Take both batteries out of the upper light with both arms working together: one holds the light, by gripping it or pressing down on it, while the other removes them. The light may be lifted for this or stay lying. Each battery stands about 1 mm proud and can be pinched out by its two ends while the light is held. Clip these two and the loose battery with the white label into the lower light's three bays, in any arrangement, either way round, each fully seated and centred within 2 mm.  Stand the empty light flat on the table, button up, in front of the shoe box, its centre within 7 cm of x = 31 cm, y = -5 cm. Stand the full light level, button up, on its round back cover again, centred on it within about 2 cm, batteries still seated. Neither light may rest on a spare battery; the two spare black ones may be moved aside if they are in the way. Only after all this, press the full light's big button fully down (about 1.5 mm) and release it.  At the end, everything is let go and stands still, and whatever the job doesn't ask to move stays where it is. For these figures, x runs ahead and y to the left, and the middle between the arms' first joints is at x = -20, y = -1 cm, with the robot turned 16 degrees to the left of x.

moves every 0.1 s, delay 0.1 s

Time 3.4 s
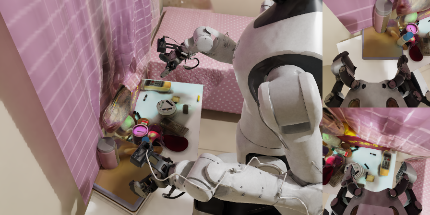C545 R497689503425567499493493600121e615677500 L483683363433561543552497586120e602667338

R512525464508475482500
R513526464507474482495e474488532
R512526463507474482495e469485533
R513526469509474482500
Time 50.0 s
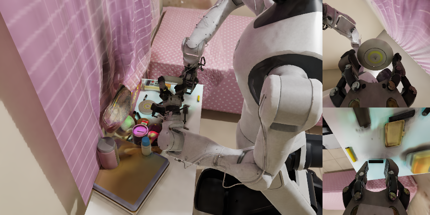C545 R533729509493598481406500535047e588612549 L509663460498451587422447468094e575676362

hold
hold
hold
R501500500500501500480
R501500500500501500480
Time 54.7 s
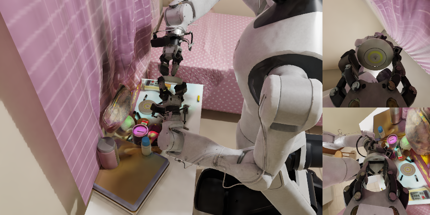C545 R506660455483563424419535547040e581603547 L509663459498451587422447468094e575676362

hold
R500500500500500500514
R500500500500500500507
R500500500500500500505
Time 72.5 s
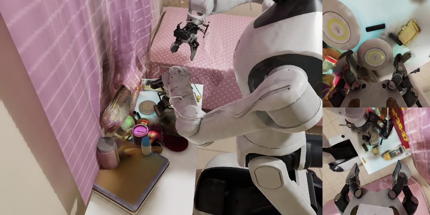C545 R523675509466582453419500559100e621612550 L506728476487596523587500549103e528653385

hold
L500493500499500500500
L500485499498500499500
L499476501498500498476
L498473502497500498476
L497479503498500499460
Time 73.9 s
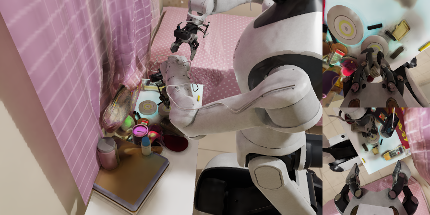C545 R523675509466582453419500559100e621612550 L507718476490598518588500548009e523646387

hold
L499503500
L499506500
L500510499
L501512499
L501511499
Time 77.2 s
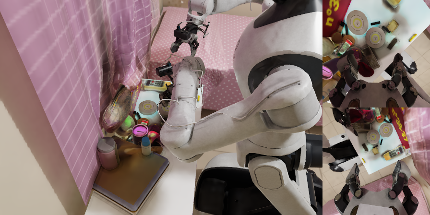C545 R523675509466582453419500559100e621612550 L512700467480591537588500548100e515643365

hold
hold
hold
hold
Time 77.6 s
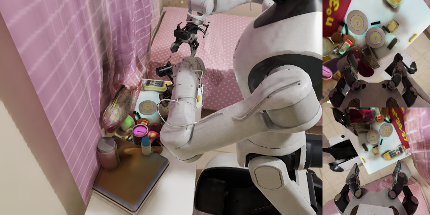C545 R523675509466582453419500559100e621612550 L512700467480591537587500549100e515643365

hold
hold
hold
hold
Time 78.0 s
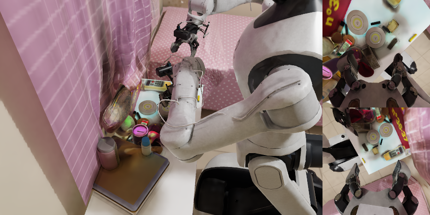C545 R523675509466582453419500559100e621612550 L512700467480591537587500549100e515643365

hold
hold
hold
hold
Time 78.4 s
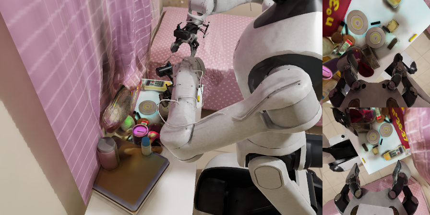C545 R523675509466582453419500559100e621612550 L512700467480591537587500549100e515643365

done
